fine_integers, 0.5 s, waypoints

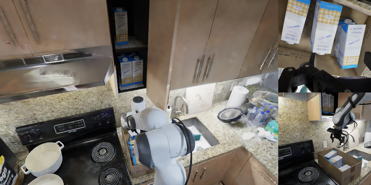R 554 19 287, 18 -3 -98, 90 42 15, 86. Camera -253 157 1198, 81 -15 -57, -18 -98 -1
55363,1894,28724,16095,24984,1057,8568

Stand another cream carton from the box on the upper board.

56873,333,22416,18925,24101,403,8580
